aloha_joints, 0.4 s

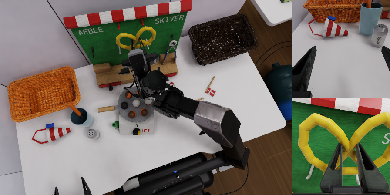R joints 43 125 -105 -33 -48 -22, 493 -54 320, 98 -13 17, -16 -97 17, 17. L joints 2 3 -1 -3 1 1, 128 336 111, 100 3 -3, 2 -100 -4, 92. Camera 158 28 845, 26 -9 -96, -33 -95 0
[0.027, 0.049, -0.014, -0.054, 0.020, 0.015, 1.00, 0.747, 2.187, -1.825, -0.584, -0.835, -0.383, 0.19]

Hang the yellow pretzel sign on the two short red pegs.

[0.027, 0.049, -0.014, -0.054, 0.020, 0.015, 1.00, 0.769, 2.223, -1.888, -0.592, -0.868, -0.241, 0.00]
